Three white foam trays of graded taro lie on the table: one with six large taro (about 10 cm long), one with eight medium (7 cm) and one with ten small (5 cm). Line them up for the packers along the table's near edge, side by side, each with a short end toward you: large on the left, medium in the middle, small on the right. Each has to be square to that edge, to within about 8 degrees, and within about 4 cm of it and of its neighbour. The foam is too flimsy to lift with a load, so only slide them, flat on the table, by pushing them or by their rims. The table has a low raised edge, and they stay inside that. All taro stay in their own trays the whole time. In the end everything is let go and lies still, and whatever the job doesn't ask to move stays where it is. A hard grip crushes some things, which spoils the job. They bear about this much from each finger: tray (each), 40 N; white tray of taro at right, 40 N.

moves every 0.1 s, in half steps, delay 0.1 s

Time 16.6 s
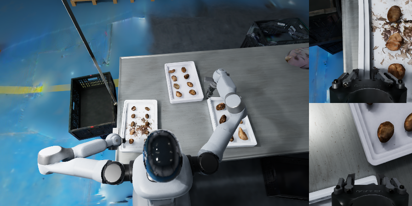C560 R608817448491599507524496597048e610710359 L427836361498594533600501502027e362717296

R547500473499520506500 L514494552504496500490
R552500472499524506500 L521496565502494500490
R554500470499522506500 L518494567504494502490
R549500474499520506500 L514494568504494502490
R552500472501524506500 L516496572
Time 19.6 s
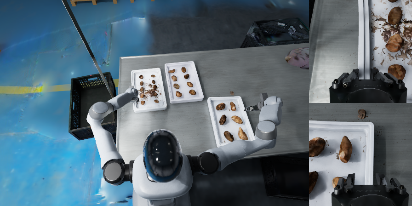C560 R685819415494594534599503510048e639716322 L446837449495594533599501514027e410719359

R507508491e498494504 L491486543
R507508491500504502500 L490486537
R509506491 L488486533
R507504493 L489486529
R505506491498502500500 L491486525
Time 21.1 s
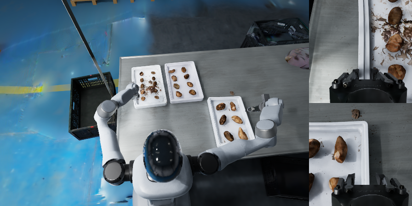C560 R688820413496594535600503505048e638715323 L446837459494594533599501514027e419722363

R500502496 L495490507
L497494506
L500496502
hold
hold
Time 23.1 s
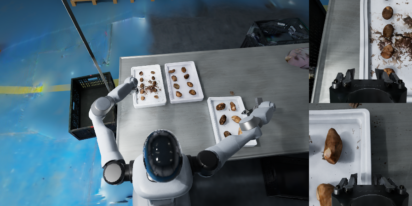C560 R687839417496594534600503505033e630729337 L445819461493593535599502515048e415711361

R502498504500500500482 L500506496
R488492497500500500484 L500504496
R481484492500498500491e516442484
R456486481502494504491e522428470 Le494510499
R442494475502492502491 Le494510499
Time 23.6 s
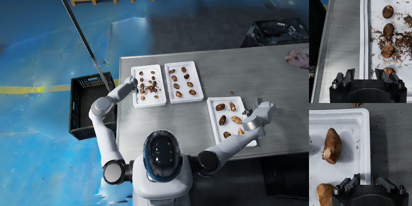C560 R686837416496594534600501506024e632723334 L445819461493594535599502515048e415711361

R427498473502492504490
R416498482502494504490
R423496491502494504490
R422494495502496504490
R424494495
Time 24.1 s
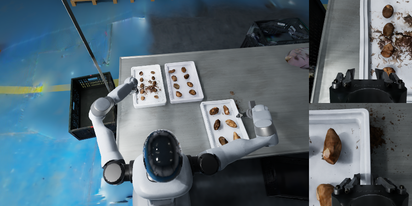C560 R670838409495594533599501512024e638712322 L445819460493594534599502515048e415712361

R424494497502496504490
R422494499502496504490
R424494499
R424496499e504490482
R421496501e501488490
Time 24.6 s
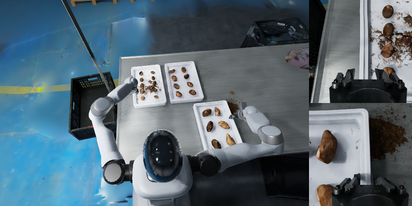C560 R654838407495594533599501512024e641711313 L445819460493594534599502515048e414712361

R423492501
R426494499
R426496499502502504490
R423494501e498486504
R423492501e494480513
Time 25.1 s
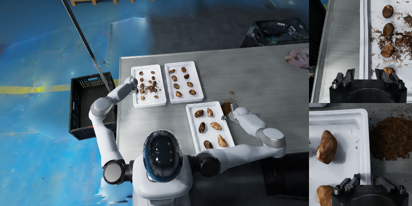C560 R637838405495594533599502511024e642710310 L445819460493594534599502515048e414712361

R425492501
R426494499
R427494502
R425494501e489476529
R423494501e486472537
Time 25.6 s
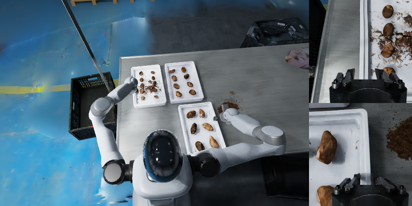C560 R620838403495594534599502511024e641707312 L445819460493594534599502515048e414712361

R428494498
R430498496
R426498497
R426496499
R424496497
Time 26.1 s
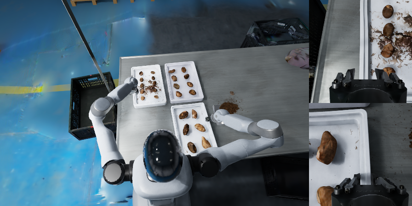C560 R603838402495594534599502511024e638703320 L445819460493594534599502515048e414712361

R424496499e479486542
R426496497e479488542
R428496498
R424498497
R426496499
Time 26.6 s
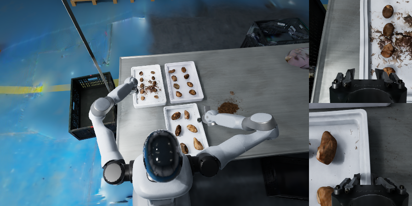C560 R586837400495594534599502510024e633701329 L445819460493594534599502515048e414712361

R426496497
R424498497
R426498497
R426498497
R424498497
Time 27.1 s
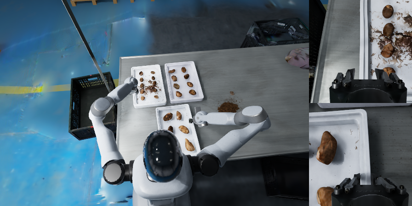C560 R569837399495594534599502511024e626700340 L445819460493594534599502515048e414712361

R426498497e471512539
R426498497e471514539
R422498497
R424496497
R426496495
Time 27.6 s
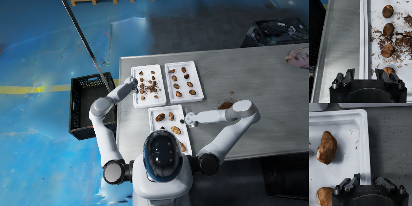C560 R552837397495594534599502511024e618703351 L445819460493594534599502515048e414712361

R422498495
R424498495
R424498493
R424498493
R426498495
